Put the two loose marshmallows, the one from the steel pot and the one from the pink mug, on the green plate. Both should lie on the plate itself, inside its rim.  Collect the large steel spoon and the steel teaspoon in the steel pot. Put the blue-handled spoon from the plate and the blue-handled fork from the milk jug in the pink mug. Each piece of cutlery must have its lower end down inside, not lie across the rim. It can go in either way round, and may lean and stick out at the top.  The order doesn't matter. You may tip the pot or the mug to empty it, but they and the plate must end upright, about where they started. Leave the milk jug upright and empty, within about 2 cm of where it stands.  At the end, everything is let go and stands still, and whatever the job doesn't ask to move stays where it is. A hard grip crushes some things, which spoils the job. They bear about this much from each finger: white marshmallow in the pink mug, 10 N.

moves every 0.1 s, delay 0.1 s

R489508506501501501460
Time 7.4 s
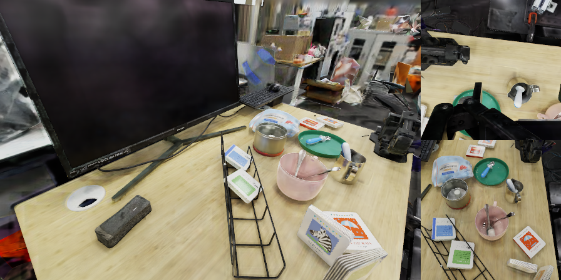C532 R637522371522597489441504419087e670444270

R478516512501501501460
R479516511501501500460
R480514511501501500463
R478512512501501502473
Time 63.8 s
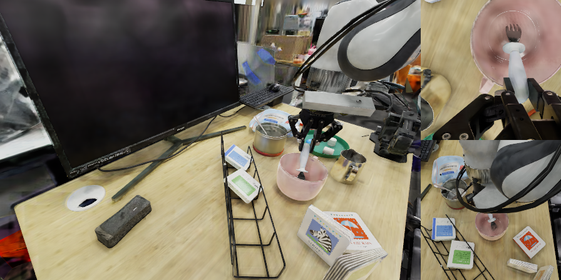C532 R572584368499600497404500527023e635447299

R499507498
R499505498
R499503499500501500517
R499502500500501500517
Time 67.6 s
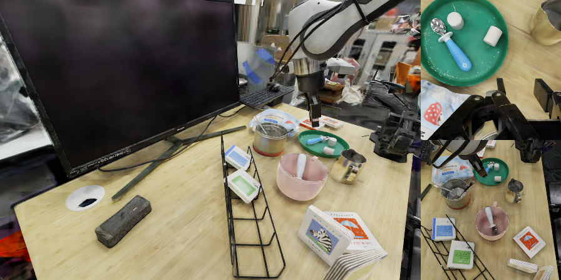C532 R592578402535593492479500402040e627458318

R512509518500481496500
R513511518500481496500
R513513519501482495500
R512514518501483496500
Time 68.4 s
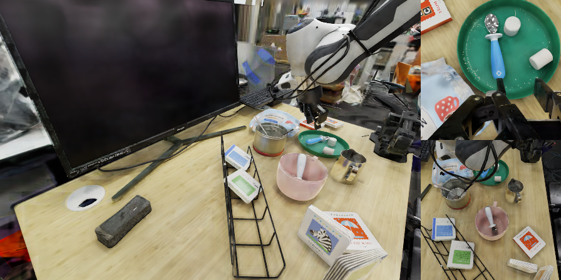C532 R599586414544589511525500403040e625461322

R507507506501495499500
R504504505500497499500
R504504503500497499500
R504505504501497499500
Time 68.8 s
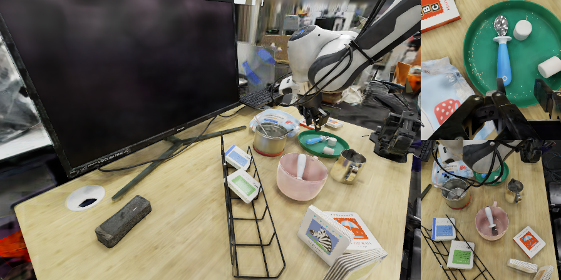C532 R601590416544589515533500405040e625462323

R504506505501497499500
R504505504500497499500
R503505504
R502502503
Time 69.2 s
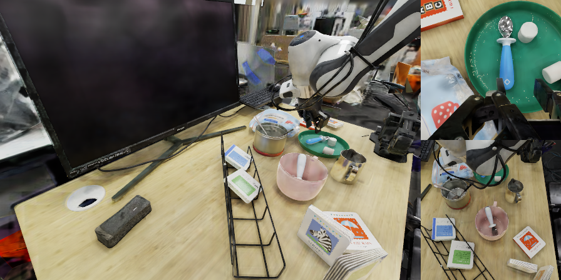C532 R602592418544588517536500407040e624463324

R502500502
R501498501
R501499501
R501499501
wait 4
R503511502500498502500
R506521504499497504500
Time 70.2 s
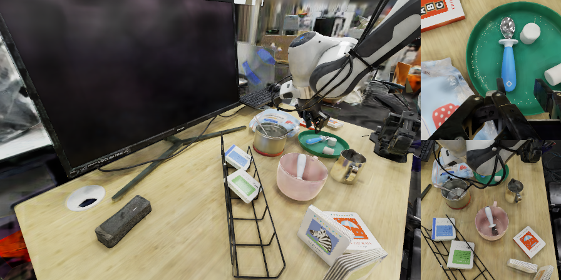C532 R602593418544588517537500407040e624464325

R506521504499498504500
R504516504
R500511502500499501500
R501514501
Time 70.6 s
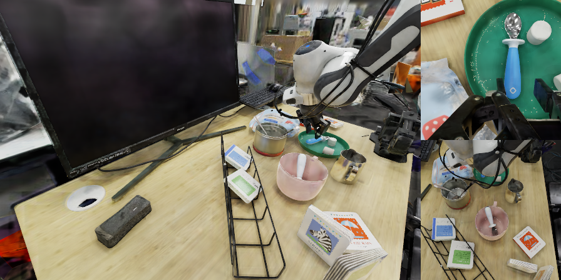C532 R604600419540590517539500408040e625466327

R503512503500499501500
R502508502
R500506502
R501508501
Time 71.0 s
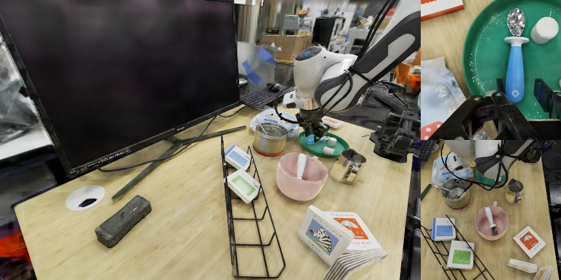C532 R605603420539590518540500408040e624467329

R501509502
R502508503
R501507503
R501505502
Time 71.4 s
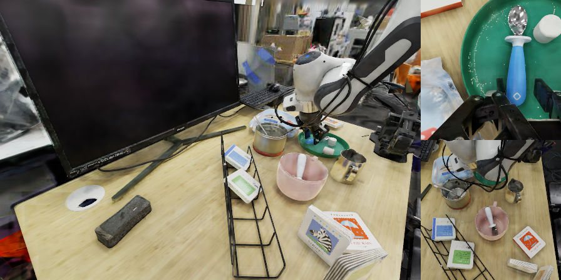C532 R606606420539590517540500408040e624469330

R500502501
hold
hold
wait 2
R500501500500500501460
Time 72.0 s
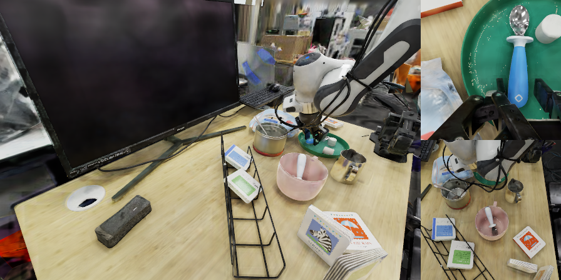C532 R606607421539590518540501408040e624469331

R500501500500500501460
R500501499499500500463
R499500499499500500473
R499500500500501500478
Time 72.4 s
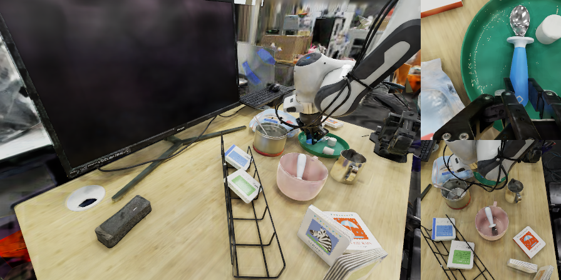C532 R606607421539590517540500408022e624469331

R500500501500500500478
R500500500500500500478
hold
hold
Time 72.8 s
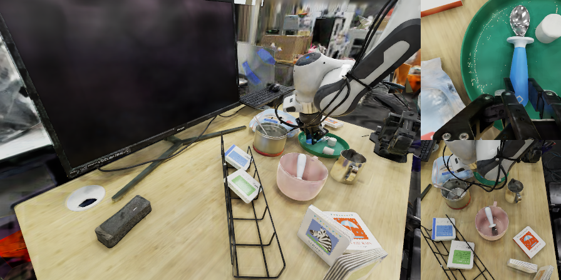C532 R606607421539590517540500408022e624469331

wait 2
R500493500
R499487499500499501490
R498475495498498503490
R496468491497497505490
R491462484495495508490
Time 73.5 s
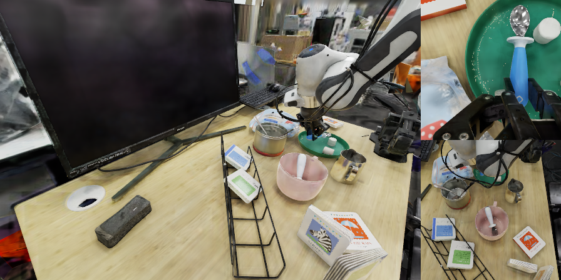C532 R605599420535592517542501409022e628464326

R486461478494493511490
R480462468493492513490
R477462465493491513490
R473465460491491513490
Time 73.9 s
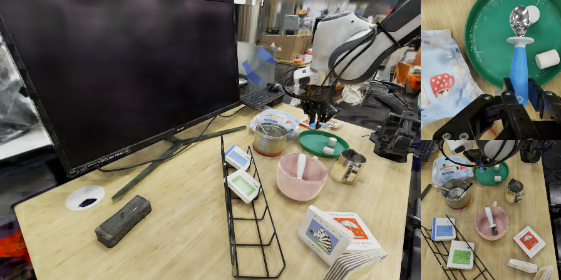C532 R598584411519597512551501414022e635454317

R473467460491492513490
R477474466492493511490
R482480471494494508490
R483485474494495507490
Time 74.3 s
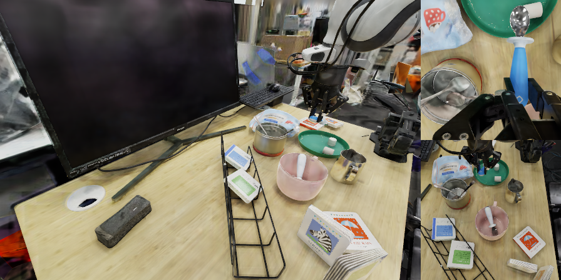C532 R587571396502600502560501420022e641448304

R482485474494495508490
R482485472494495508490
R482486472494495507490
R480489471494494507490
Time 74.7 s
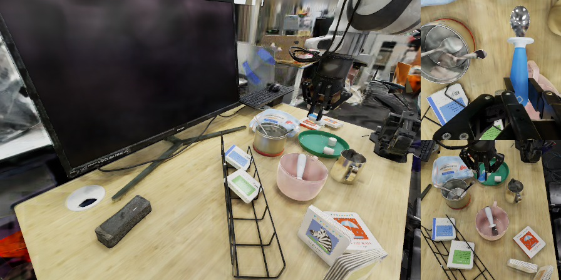C532 R579565385492599494566501425022e642445298

R480490471494494507490
R481493471494495507490
R481494471494495507490
R480496470493494508490
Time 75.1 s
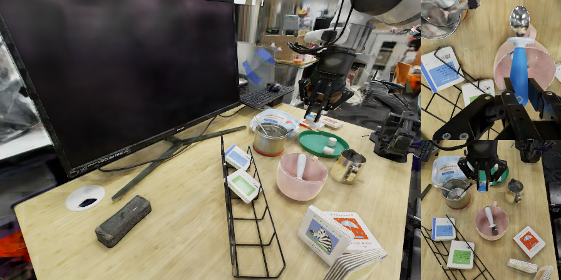C532 R570561372482597482572501431022e643444294

R480498470493494508490
R482500474494495507490
R486501478495496505490
R492501487497498503490
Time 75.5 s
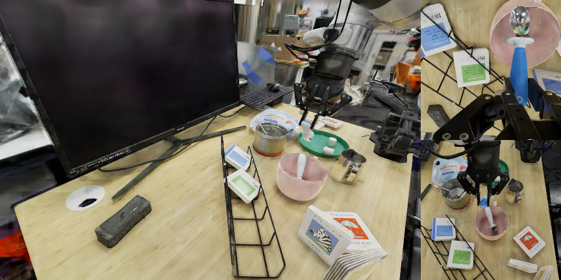C532 R563561362475593473577502436022e643444293

R493502489497498503490
R493503489497497503490
R492504488496497503490
R494502493498498502490
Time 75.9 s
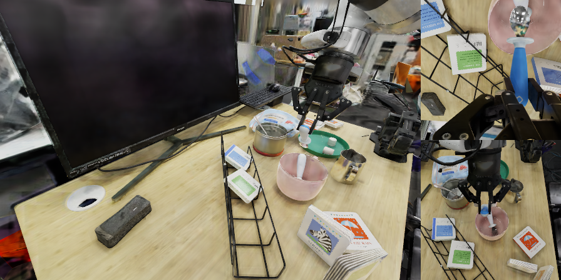C532 R559562357472590468579502438022e643444293

R496501495
R496501494499499501490
R495503493498499502490
R496503494498498502490
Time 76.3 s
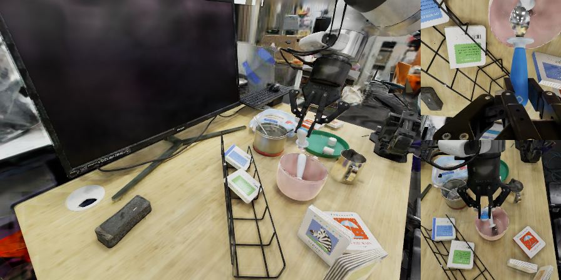C532 R557562354471589465580503440022e642445294

R497504495498498501490
R496503495498499501490
R497501497
hold
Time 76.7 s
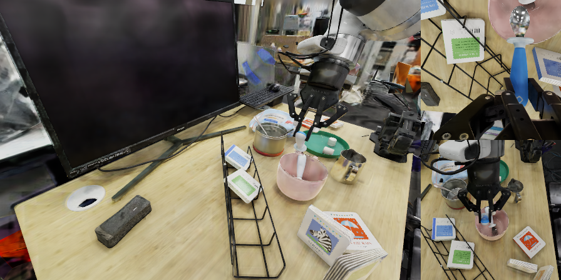C532 R556564352470587462581503441022e641445295

hold
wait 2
R498513499499498501490
R495527499498496503490
R495534501498497502490
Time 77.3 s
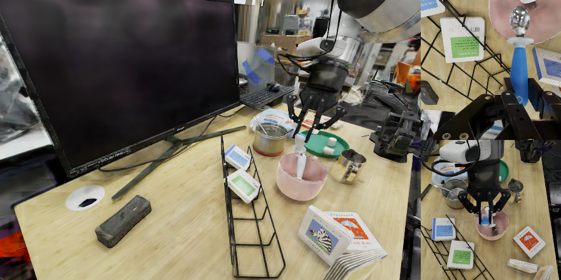C532 R555568351469586460583503444022e640446297

R497529503
R498511501
R500510501500499501490
R502513502
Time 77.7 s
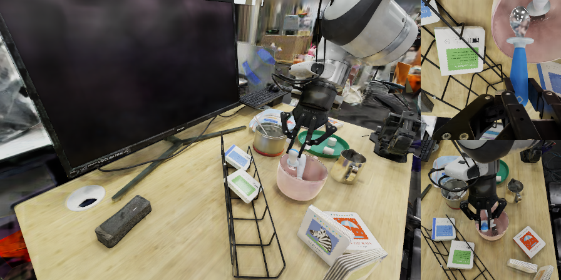C532 R555576352469586459583503445022e636448303

R503517503
R501510503
R500505502
R500505502
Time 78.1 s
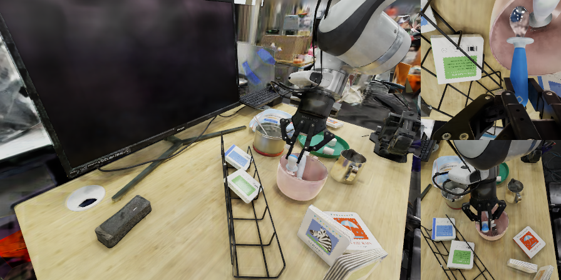C532 R556581353469586459583504445022e635450306

R501509502
R501509502
R500507502
R500505502
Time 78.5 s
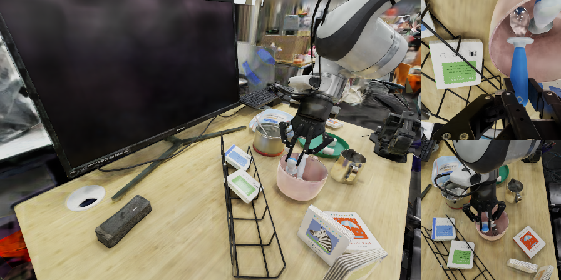C532 R556584353469586459584503445022e634450308

R500504501500500499514
R500503501500500499514
R500501501500500499514
R500501501500500500507
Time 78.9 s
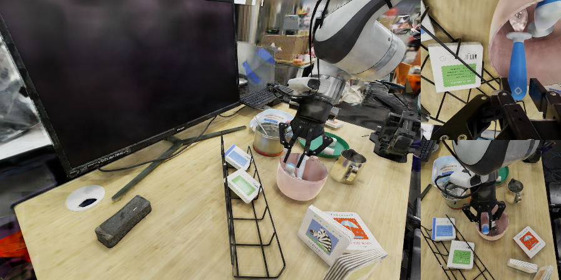C532 R556585354470586459583503445037e633451309

hold
hold
hold
hold
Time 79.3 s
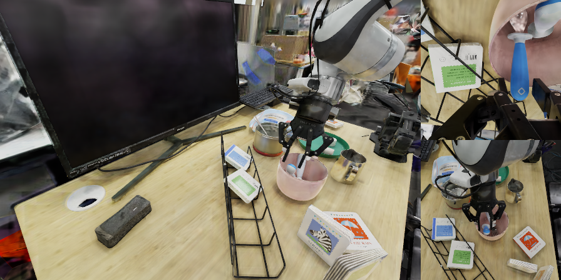C532 R556585354470586458584503445036e634451308

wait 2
R500495501
R501490502
R504479504501500499500
R506472505502500497500
R508461507505500495500
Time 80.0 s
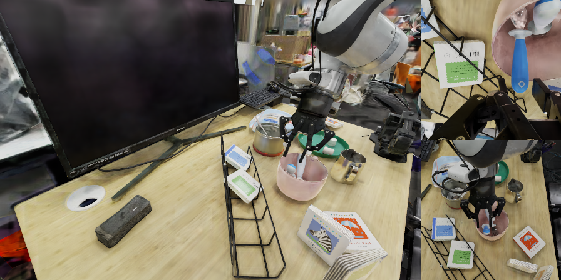C532 R557578356471587460584503445036e636449305

R509456508508500494500
R506472504505500496500
R503493499
R502508500
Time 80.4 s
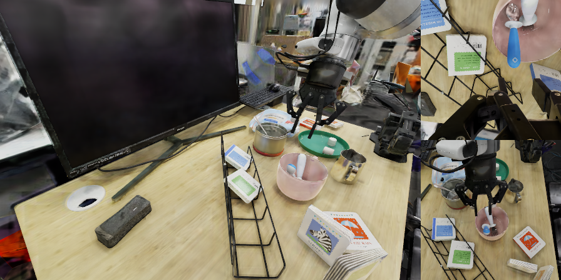C532 R559566358475591466584503446036e640446297

R500504502
R499496500
R500498498
hold
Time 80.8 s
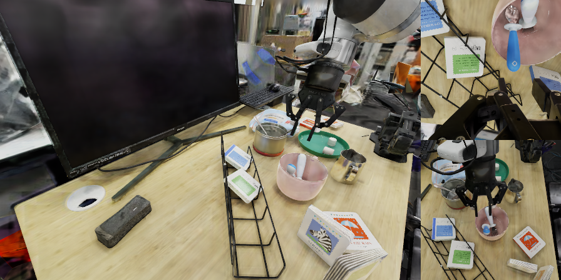C532 R559567358475591466584502446036e640446298

hold
hold
hold
hold
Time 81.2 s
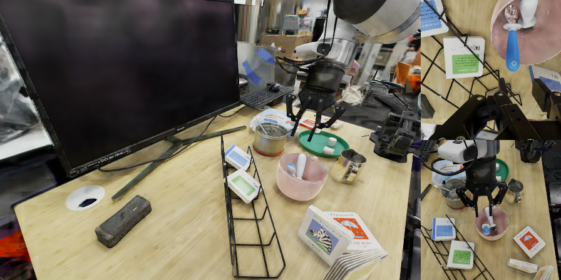C532 R559567358475591466584502445036e640446298

hold
hold
hold
hold
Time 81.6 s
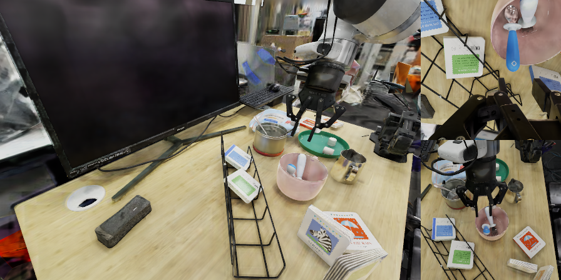C532 R559567358475591466584502445036e640446298

hold
hold
hold
hold
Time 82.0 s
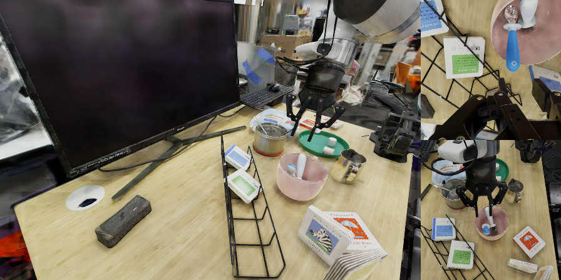C532 R559567358475591466584502445036e640446298

hold
hold
hold
hold
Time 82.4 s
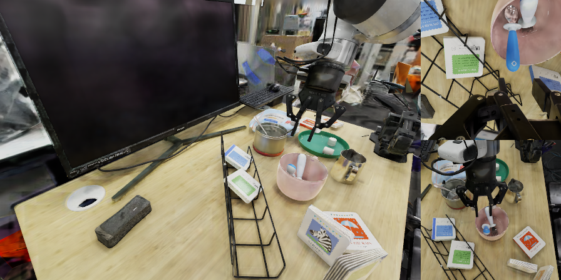C532 R559567358475591466584502445036e640446298

done
